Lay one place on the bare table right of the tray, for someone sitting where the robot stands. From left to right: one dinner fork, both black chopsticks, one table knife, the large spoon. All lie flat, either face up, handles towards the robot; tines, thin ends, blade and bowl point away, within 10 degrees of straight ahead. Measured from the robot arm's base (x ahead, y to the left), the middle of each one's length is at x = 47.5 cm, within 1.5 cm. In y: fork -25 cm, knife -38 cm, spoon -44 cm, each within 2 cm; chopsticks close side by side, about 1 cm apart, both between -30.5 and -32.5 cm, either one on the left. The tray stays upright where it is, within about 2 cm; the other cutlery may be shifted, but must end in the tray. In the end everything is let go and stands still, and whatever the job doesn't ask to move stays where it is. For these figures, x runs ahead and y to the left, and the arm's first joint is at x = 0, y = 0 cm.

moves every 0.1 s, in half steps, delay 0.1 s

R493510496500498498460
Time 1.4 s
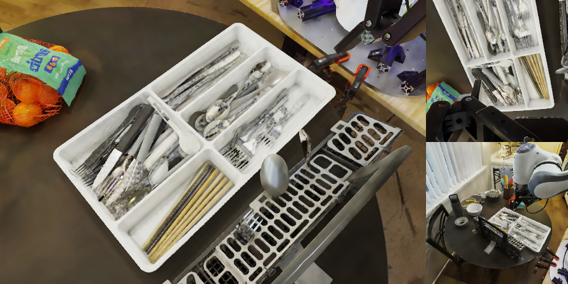C563 R528552311475596515542525413088e611461397

R486520491498494498460
R466546478498486491460
R446570467496478489460
R427596459496472483460
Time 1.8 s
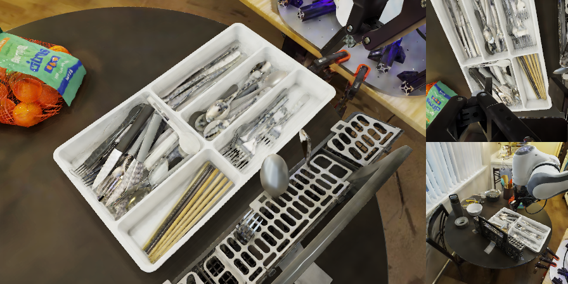C563 R525556309477596513547523415056e606460394

R415612452494468480460
R408620446495466478460
R403620441495466478463
R402616435495464478473
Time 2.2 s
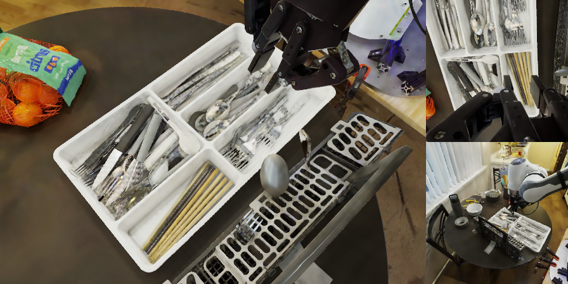C563 R515573304484598507561516423017e592461385

R403616431493464478483
R407620432493464478493
R413624433491464475500
R425628442492470480500
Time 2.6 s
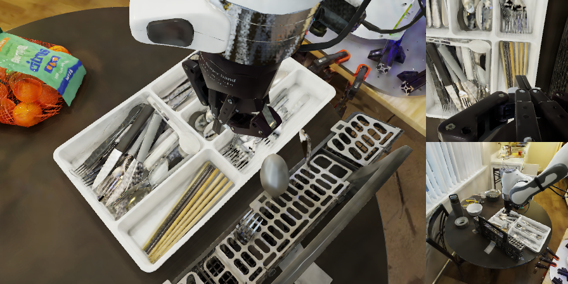C563 R503590296493600503575507435000e574466374

R434628448493476484500
R450628458494486488500
R463626465495492493500
R473620475497496497500
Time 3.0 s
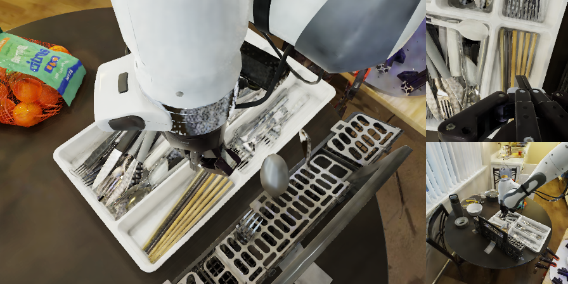C563 R496609291500600501581500441000e559475365

R477614483
R480590489
R482568490
R484546490
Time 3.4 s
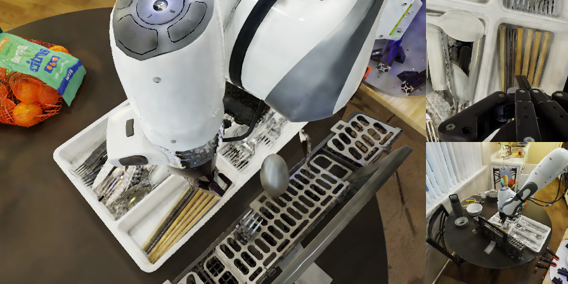C563 R496625291502600500581498441000e551482360

R484532490
R483518492
R485510493
R485504495
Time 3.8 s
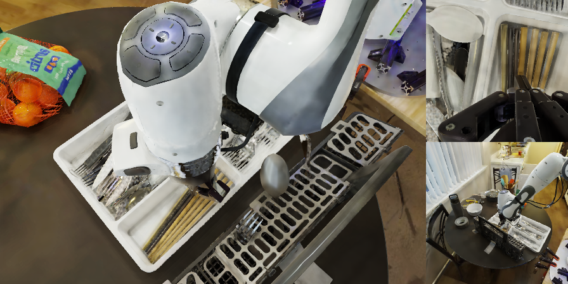C563 R495629290502600499581498442000e549485358

R487502495
R487502495
R486502497
R489502495
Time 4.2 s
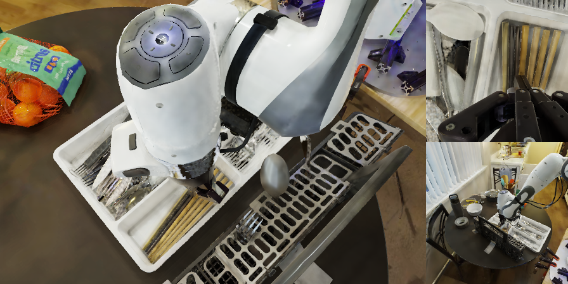C563 R495629290502600500582498442000e549486358

R490502498
R492502498
R492502498
R492502498
R492502498
R492502498
R492502498
R495502497
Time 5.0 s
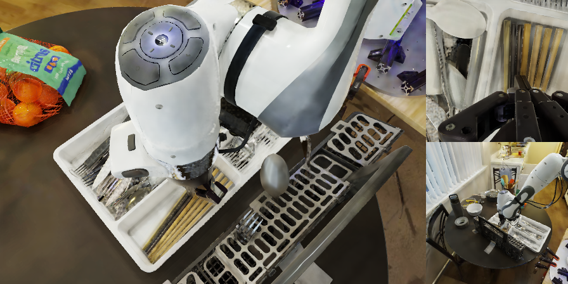C563 R494629290501600500582499442000e549486358

R497502497
hold
hold
hold
